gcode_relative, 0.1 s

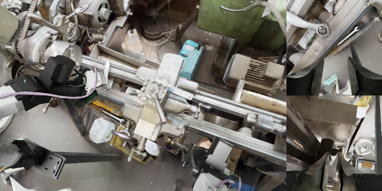R 240 -238 -39, 22 23 -95, -97 16 -19, 16. L 299 154 68, 39 -32 -87, -75 -65 -9, 46. Camera 206 -220 748, 21 26 -94, 37 -92 -17

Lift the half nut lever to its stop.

T1 G91 G1 X1.1 Y1.5 Z4.0 A-2.5 B-0.2 C0.4 S0.0
T2 G91 G1 X9.7 Y0.4 Z-2.7 A-0.6 B0.7 C8.3 S45.7
